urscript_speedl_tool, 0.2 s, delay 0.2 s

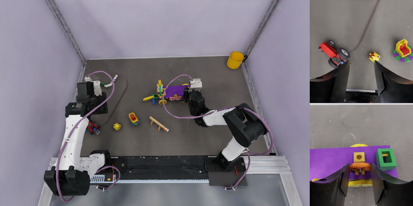R 161 854 557, -5 23 97, 100 2 4, 39. L -306 772 408, -4 80 60, 100 1 6, 46. Camera 954, -4 87 49, 100 4 0

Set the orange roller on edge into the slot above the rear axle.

speedl(in_tool([0.004, -0.002, 0.002, 0.01, 0.00, -0.02]), a=5) # right
rq_move(255) # right
speedl(in_tool([0.000, 0.000, 0.000, 0.00, 0.00, 0.00]), a=5) # left
rq_move(122) # left
